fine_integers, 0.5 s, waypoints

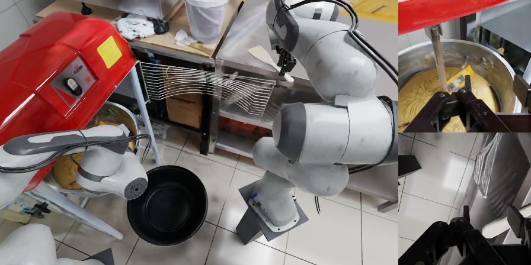R 337 -565 991, 5 2 -100, 89 -45 4, 50. L 395 136 877, 91 14 -39, 15 -99 -1, 55. Camera -186 27 1598, 51 -23 -83, -41 -91 0
33712,-56524,99115,26586,16462,879,5034,39544,13591,87671,-25390,-1832,-16897,5497

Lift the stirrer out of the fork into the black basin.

34324,-58248,99306,28823,12988,1714,5062,41656,16487,81160,-25491,-1839,-16826,5428
